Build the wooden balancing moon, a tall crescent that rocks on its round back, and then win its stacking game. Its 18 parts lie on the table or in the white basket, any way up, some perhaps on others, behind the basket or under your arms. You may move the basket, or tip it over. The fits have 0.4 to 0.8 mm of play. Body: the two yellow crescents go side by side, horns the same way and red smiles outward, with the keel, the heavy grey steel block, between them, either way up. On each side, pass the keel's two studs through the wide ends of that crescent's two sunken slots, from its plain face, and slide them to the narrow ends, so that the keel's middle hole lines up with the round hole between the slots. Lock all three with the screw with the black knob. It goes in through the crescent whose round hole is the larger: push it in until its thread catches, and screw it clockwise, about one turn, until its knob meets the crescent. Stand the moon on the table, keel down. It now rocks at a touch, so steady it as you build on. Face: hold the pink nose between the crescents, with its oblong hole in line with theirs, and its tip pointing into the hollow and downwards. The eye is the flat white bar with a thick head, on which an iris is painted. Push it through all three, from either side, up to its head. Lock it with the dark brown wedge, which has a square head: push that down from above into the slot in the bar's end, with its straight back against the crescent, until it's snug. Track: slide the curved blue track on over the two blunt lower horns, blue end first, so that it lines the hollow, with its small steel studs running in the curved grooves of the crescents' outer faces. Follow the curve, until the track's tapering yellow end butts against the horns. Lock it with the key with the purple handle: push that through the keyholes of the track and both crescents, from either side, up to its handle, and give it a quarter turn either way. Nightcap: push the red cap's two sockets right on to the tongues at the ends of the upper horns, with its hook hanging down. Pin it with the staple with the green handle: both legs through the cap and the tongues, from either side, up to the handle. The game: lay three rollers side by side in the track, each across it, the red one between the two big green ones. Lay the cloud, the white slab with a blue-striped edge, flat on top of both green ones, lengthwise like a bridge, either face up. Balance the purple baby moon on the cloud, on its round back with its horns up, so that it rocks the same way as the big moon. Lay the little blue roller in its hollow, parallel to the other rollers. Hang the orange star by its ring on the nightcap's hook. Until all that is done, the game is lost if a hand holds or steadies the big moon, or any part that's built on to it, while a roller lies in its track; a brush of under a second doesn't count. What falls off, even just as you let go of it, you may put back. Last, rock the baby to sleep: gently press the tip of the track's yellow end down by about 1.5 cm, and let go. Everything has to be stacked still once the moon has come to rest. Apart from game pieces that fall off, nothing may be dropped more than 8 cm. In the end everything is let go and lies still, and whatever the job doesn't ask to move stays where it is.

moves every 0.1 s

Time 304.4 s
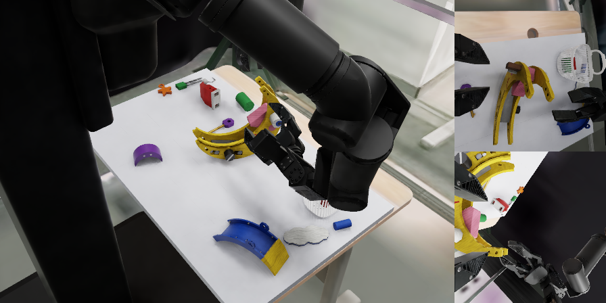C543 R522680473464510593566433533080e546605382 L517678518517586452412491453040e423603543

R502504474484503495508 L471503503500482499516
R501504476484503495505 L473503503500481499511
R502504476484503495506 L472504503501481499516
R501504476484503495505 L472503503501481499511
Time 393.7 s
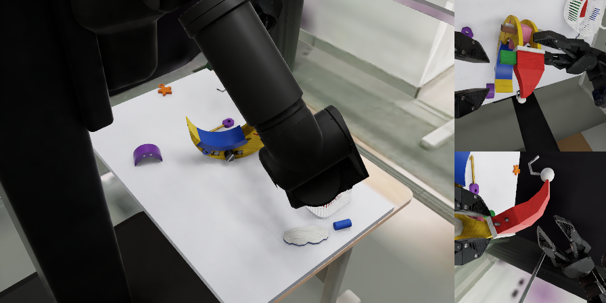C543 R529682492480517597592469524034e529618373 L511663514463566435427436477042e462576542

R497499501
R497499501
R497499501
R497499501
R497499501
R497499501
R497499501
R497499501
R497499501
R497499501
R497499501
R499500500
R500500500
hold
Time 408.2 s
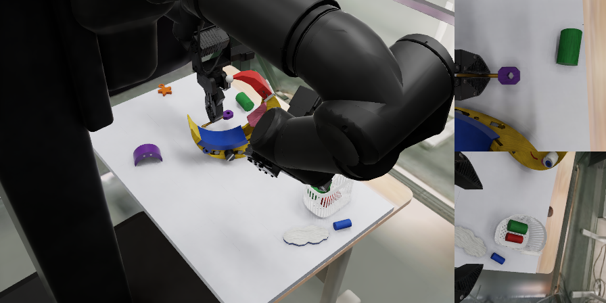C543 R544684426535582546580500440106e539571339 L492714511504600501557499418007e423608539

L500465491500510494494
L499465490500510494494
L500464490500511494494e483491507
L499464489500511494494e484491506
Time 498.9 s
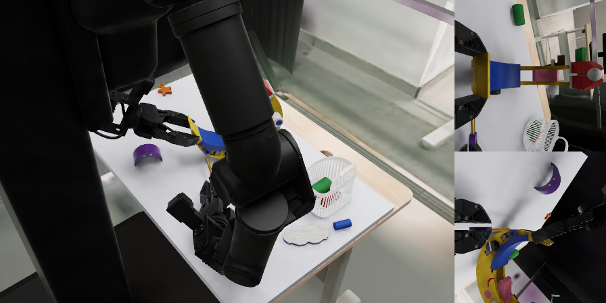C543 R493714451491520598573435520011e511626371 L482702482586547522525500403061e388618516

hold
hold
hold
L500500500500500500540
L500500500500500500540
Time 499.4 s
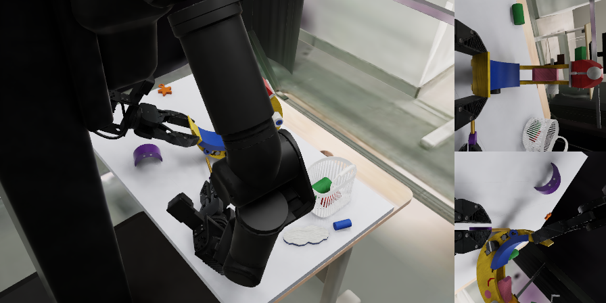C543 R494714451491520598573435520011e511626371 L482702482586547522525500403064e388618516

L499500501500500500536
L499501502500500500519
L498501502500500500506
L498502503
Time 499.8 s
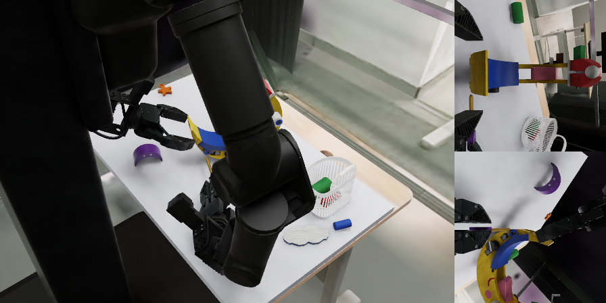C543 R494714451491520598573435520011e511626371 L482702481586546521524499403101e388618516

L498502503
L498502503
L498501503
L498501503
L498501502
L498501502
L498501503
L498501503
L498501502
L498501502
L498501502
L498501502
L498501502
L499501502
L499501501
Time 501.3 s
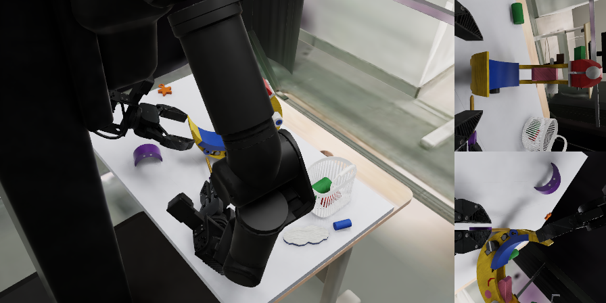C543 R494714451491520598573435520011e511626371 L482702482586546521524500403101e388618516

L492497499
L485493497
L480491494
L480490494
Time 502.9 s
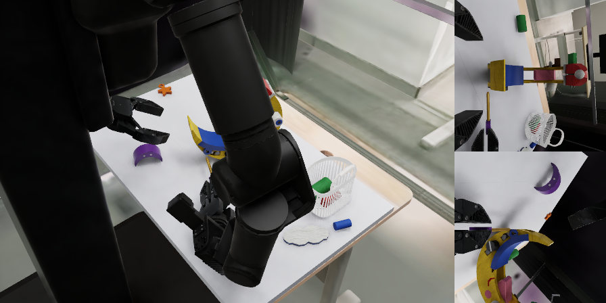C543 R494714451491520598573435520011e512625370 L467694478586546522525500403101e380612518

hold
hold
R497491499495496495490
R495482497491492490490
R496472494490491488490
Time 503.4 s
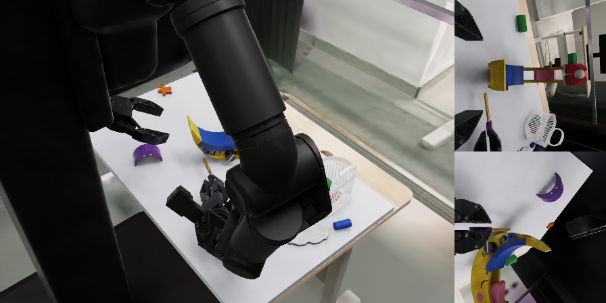C543 R493711451486531594564431532011e518618360 L467694478586546522524500403101e380612518

R494471497490491489490
R492472498491490489490
R492473498491490488490
R493474497490490488490
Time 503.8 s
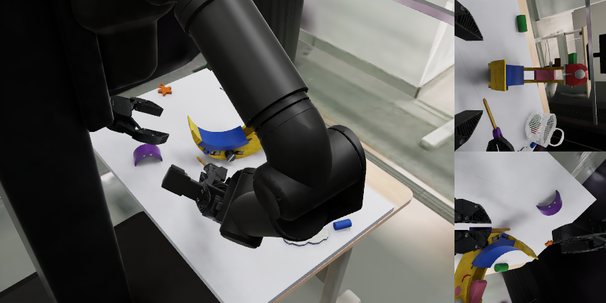C543 R490702449480548585545427552011e526603348 L467694478586546522524500403101e380611518

R493473497490490489490
R494473498490491489490 L502496493504507502487
R494474499490491488490 L504492485508513504487
R493474498491490488490 L506488484509515504478
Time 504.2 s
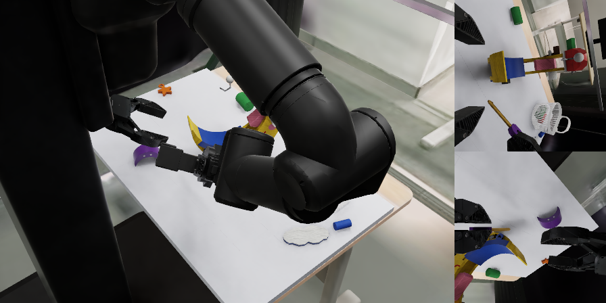C543 R489693448479563575526430567011e531594343 L466693475586548516515506401093e380610520

R492474497490490489490 L507487484508516503484
R493474498490490489490 L506488485508516503478
R493473500491490489490 L507488485509515503484
R496484500495495494490 L507488484509515503478
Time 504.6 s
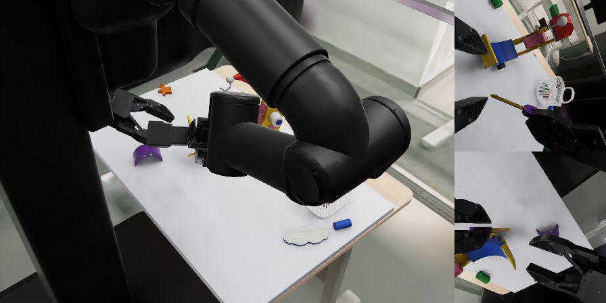C543 R487683446481578560502439579011e533589342 L468689467585553501488521403065e380605526

R497493502 L507487483508516504484
L505491491505509502490
L505491493504507501489
L503494490505510502491
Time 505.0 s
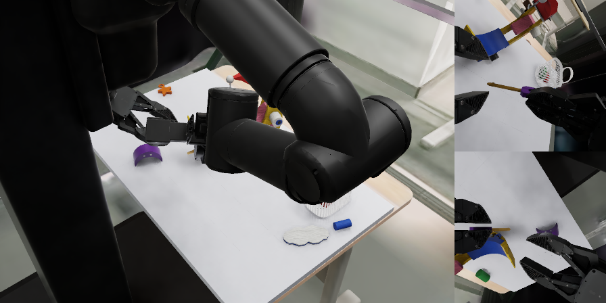C543 R486682447481578560502440580011e533589342 L469686461582557492471528408049e381603529

L505491491505510502494
L503495496503505501500e498498500
L504495496502504500500e497499499
L501497495503505501500
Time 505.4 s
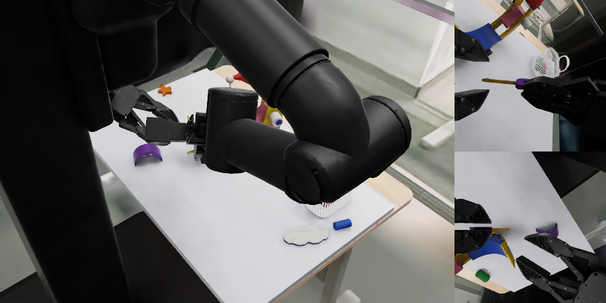C543 R486682447481578560502440580011e533589342 L470684459580559487462532413046e381603530

L502495495503505501500
L503495494503506502500
L504495494503506501500
L504494496502504500500
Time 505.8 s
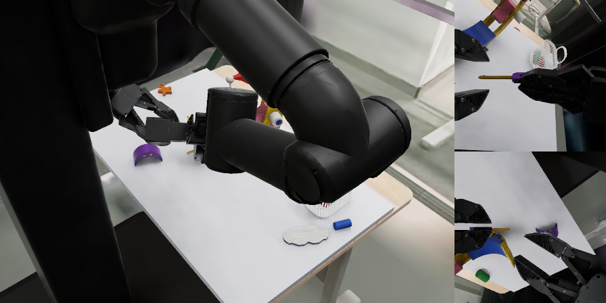C543 R486682447481578560502440580011e533589342 L471683457577561484455535418046e382603530

L502497497
L502498499
L502499500
L502499500
L502499500
L502499500
L502499500
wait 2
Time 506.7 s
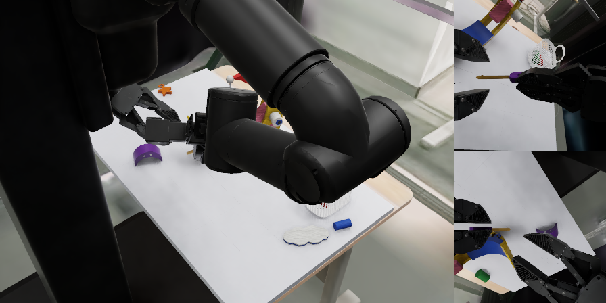C543 R486682447481578560502440580011e533589342 L471683456577561483454535418046e382603530

hold
hold
L509507497500500500479
L516513494499500501479
L516513496499500500485
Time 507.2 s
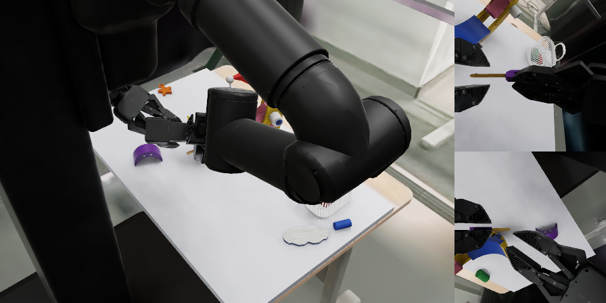C543 R486682447481578560502440580011e533589342 L475685454577561482454534418028e385607529

L513511498500500500495
L510511498
L509508498
L506507500
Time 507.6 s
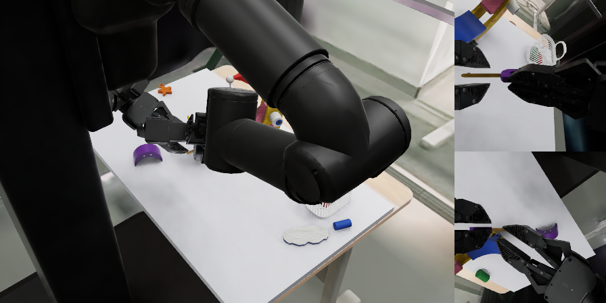C543 R486682447481578560502440580011e533589342 L479689453577561482454534418026e388610527

L505506500
L505506500
L505505499
L505506500
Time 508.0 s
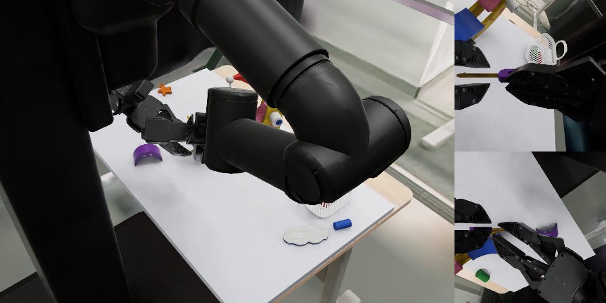C543 R486682447481578560502440580011e533589342 L482691453577561482454534418026e389612526

L504506500
L502503500
hold
hold
hold
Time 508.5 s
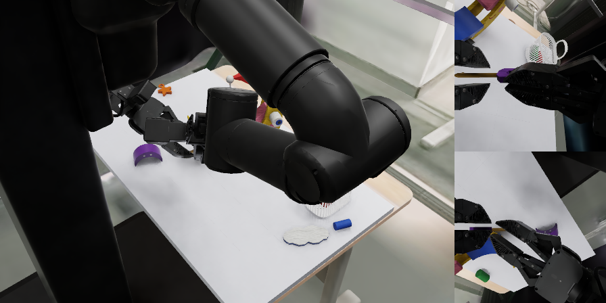C543 R486682447481578560502440580011e533589342 L482691453577561482454534418026e390613525

L500501501500500500474
L500501501500500500474
L500501501500500500483
L499501501500500500494
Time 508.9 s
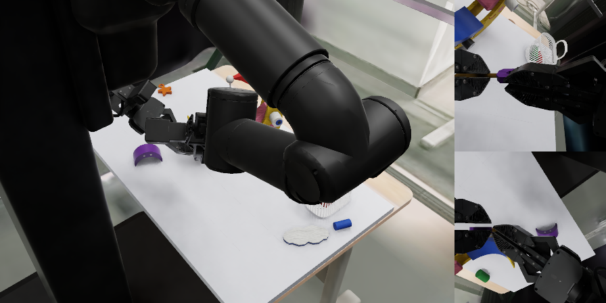C543 R486682447481578560502440580011e533589342 L483691453577561482454534418007e390613526

L499501501500500500494
L499501501500500500494
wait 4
R500500500500500500540
R500500500500500500540
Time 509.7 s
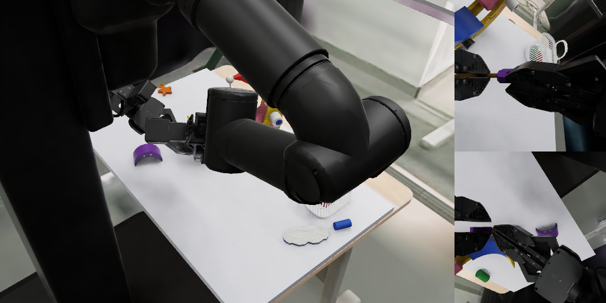C543 R486682447481578560502440580026e533589342 L482692453577561482454534418007e390612526

R500500500500500500535
R500500500500500500517
R500500500500500500506
hold
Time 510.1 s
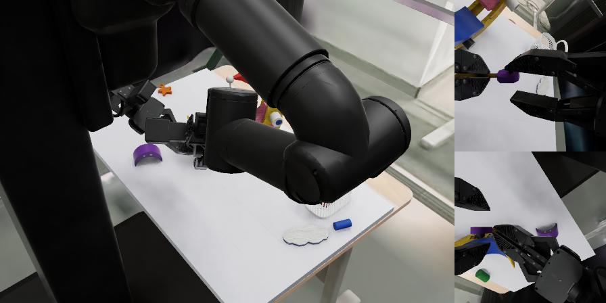C543 R486682447481578560502440580052e533589342 L482692453577561482454534418007e390612526

hold
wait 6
R500500500497506504500
R500500500493512509500
R500498502492513511500
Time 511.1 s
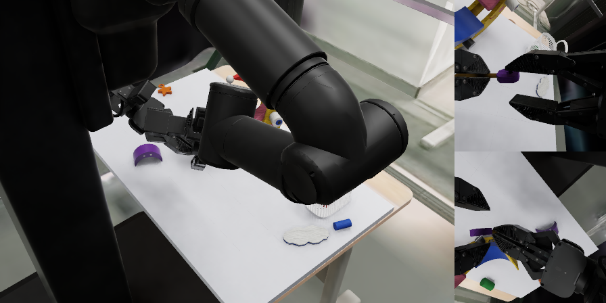C543 R486683446481580556516446583052e532590342 L482692453577561482454534418007e390612526

R502498503492513510500
R502498503492514510500
R501498503492514510500
R501498503492514510500
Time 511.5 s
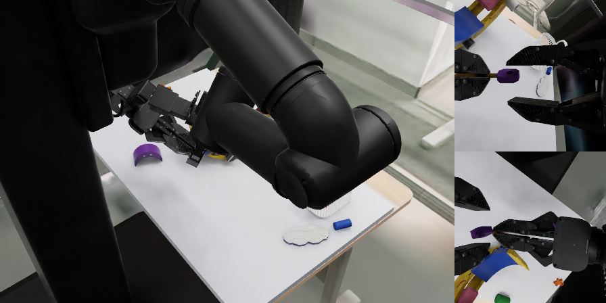C543 R486682446479584550540461583052e531593343 L482692453577561482454534418007e390612526

R501498503493514510500
R502498503493513510500
R502499503492513510500
R503498504492514510500
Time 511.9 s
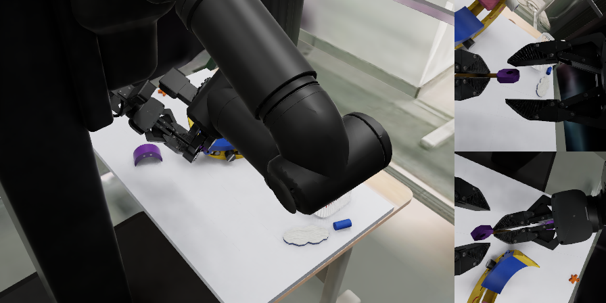C543 R486682447475586544561479576052e529597344 L482692453577561482454534418007e390612526

R502498504493514510500
R503498503493514510500
R503499503492514510500
R504499503492514510500
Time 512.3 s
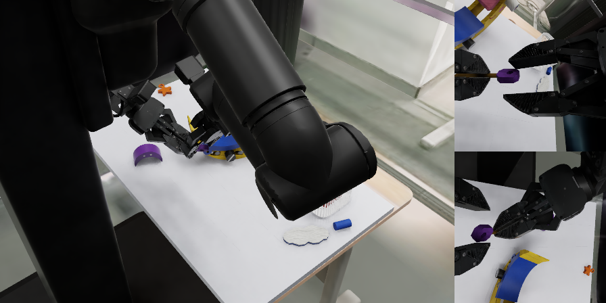C543 R486682447470587539577498564052e525602346 L482692453577561482454534418007e390612526

R503498504492514510500
R504499503492514510500
R503498504493514510500
R504500502492515510500
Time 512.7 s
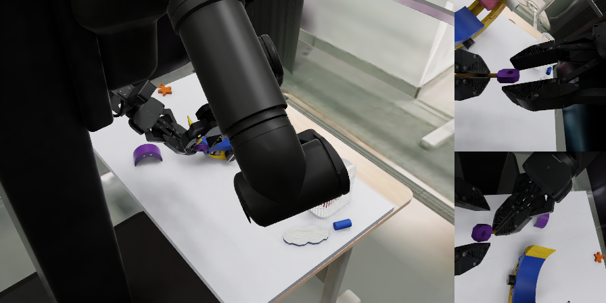C543 R486682448464587535587518546052e519609348 L482692453577561482454534418007e390612526

R503500502492515511500
R503500502492515511500
R504500502492514510500
R504500502492514510500
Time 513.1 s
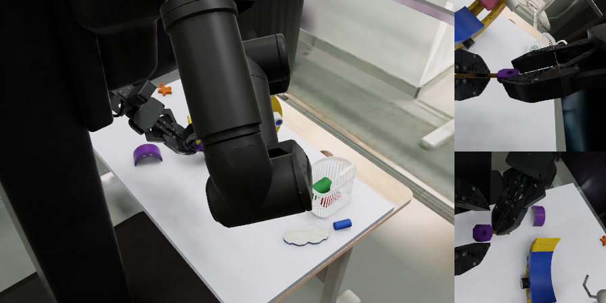C543 R487682448458585532590534528052e511616352 L482692453577561482454534418007e390612526

R504500502492515510500
R503500502492515511500
R502500502492514511500
R510502500490515509500
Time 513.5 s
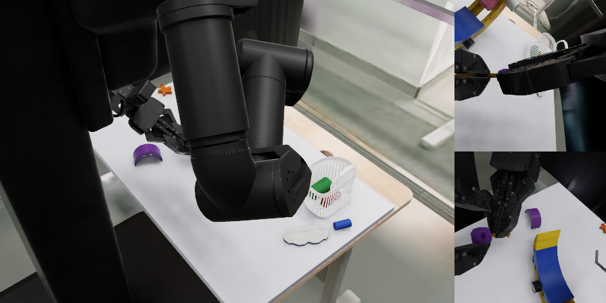C543 R485682448450581532586551506052e508620356 L482692453577561482454534418007e390612526

R511499501488517511500e527497510
R512498501487520513500e518500510
R513497502487521514500e509502508
R512498502488521515500
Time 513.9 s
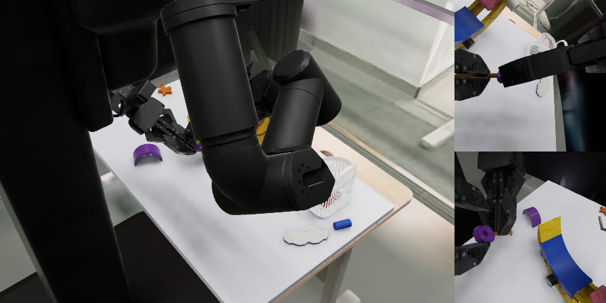C543 R486682448445577532576562481052e513619358 L482692453577561482454534418007e390612526

R509500502489520514500
R505503500490516512500e517487490
R503503498491514511500e524482486
R504504494490513509500
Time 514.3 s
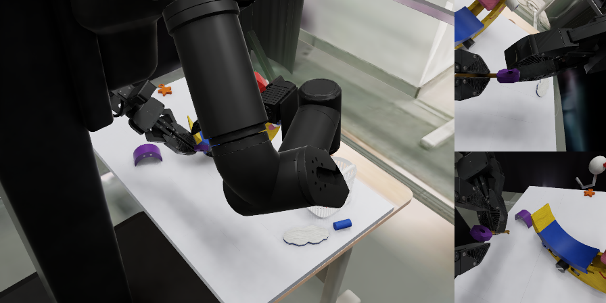C543 R488682449440572536559569458052e517617357 L482692453577561482454534418007e390612526

R501503496491513510500
R500503496491513511500
R501504496491513511500e503493492
R500503496491513511500e502493491
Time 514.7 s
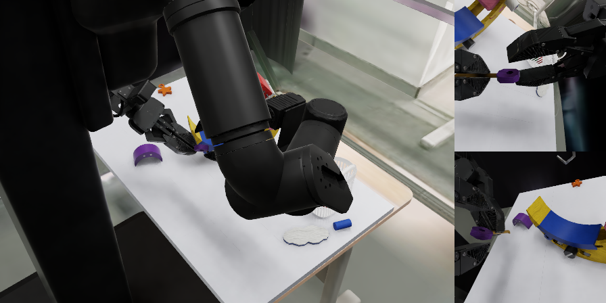C543 R489682449437566540535570438052e517614354 L482692453577561482454534418007e390612526

R500503496490513510500
R500503496491514510500
R499502496491514511500
R501502496494508506500
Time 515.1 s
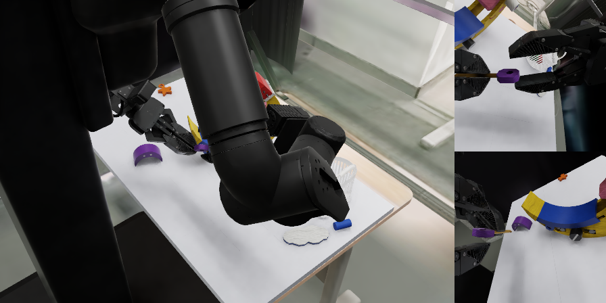C543 R488683448435562544512565425052e516613351 L482692453577561482454534418007e390612526

R501502498
hold
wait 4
R501501499497506505500
R501501499493511509500
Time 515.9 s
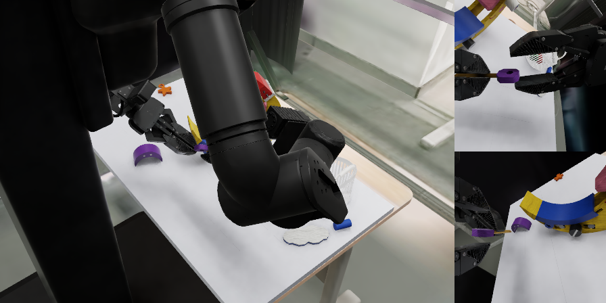C543 R489683448435560546504563422052e515612350 L482692453577561482454534418007e390612526

R500502497494507506500
R499501498499502502500
hold
hold
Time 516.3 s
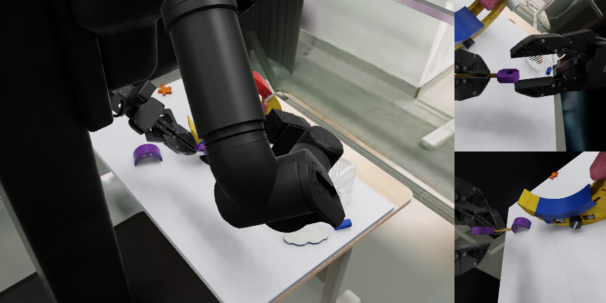C543 R489683447435560547498561421052e514612349 L482692453577561482454534418007e390612526

hold
hold
R501501501499500500474
R502502501499500499474
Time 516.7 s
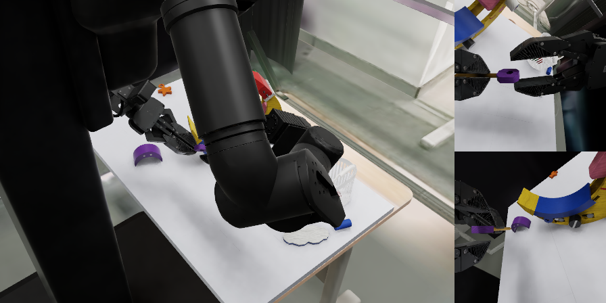C543 R489684447435560546498560420039e514612349 L482692453577561482454534418007e390612526

R501501502500500499481
R499500501500500500493
hold
hold
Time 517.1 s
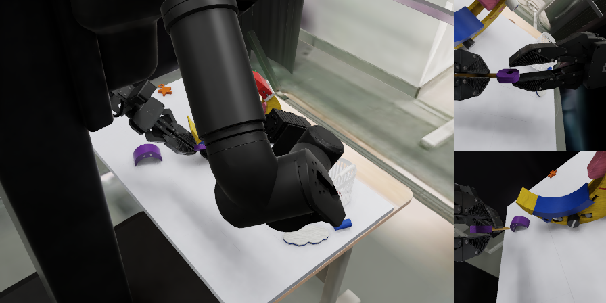C543 R489684447435561546499560420027e514612349 L482692453577561482454534418007e390612526

hold
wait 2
R499500501500500500474
R500500501500500500474
R500500500500500500483
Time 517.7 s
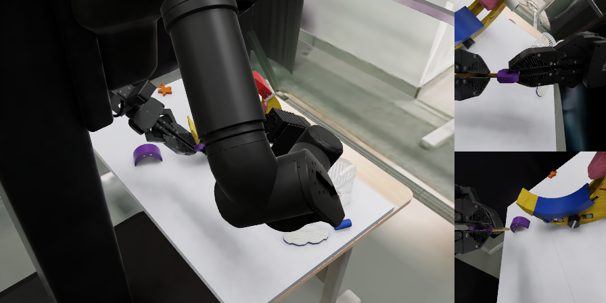C543 R489684448435560546498560420011e514612349 L482692453577561482454534418007e390612526

R500500500500500500490
R500500500500500500490
R500500500500500500490
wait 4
L500500500500500500518
L500500500500500500518
L500500500500500500515
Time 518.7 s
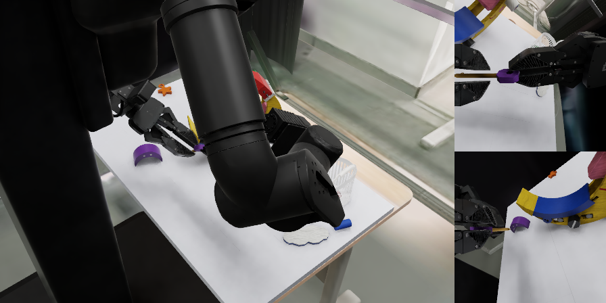C543 R489684448435560546498560420011e514612349 L482692453577561482454534418021e390612526

L500500500500500500506
hold
hold
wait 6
L492493502
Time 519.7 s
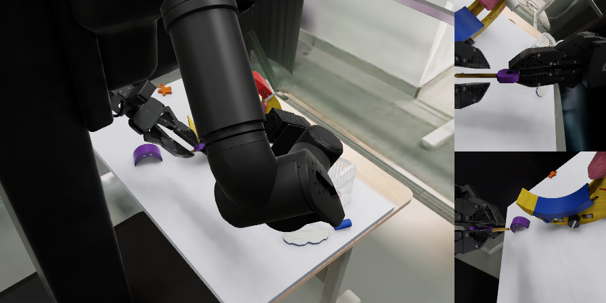C543 R489684448435560546498560420011e514612349 L482692453577561482454534418024e390612526

L483486504
L468476505
L458468507
L471479503
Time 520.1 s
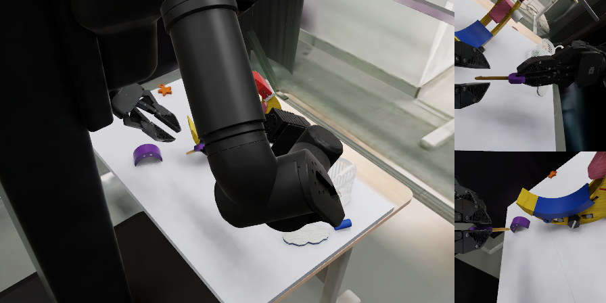C543 R489684448435560546498560420011e514612349 L470682456577561483454535418024e382602531

L490494498
L500498498
L500499498
L500499498
L500499498
L500499498
L500499498
L500499498
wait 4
R514501493500498492490 L499504507496493498519
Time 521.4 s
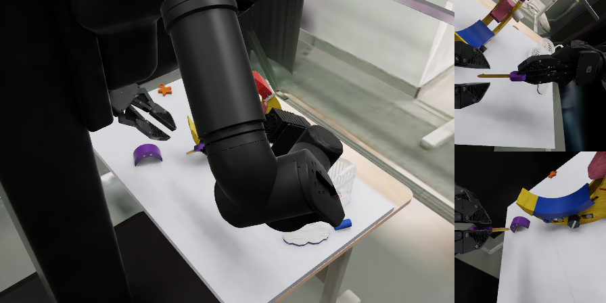C543 R490684447436562546500560420011e514611348 L469681456578560483456533417026e381601531

R528501487501495484490 L498508515493486497519
R536500485501495481490 L494515520493484498532
R534499485501495481490 L495514519492484497523
R533499484501495481490 L495514518492484497533
